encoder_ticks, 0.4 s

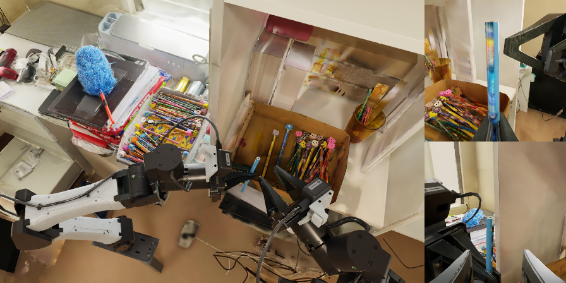R joints 72 45 63 -9 21 -2, 144 -64 466, 63 77 13, 77 -63 -2, 39. L joints -59 60 64 -3 12 -1, 164 -23 419, 34 -94 1, -94 -34 1, 5. Camera -97 -2 962, 50 13 -86, 28 -96 2
2869,2564,2766,1940,2290,2024,39,1381,2731,2771,2017,2181,2041,5

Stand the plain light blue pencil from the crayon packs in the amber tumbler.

2824,2643,2797,1999,2219,2057,40,1381,2731,2771,2018,2181,2041,0
